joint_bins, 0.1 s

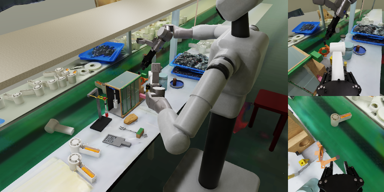R joints 72 40 -76 -74 52 48 28, 590 -137 128, 37 44 -82, 76 -65 0, 35. L joints -11 57 45 -119 -41 12 -8, 400 39 136, 53 -79 -32, -84 -55 -3, 35. Camera -187 1022 825, 46 -69 -56, -84 -55 -1

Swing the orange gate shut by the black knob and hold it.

128 128 128 128 128 128 128 130 136 110 131 123 134 135 164 0
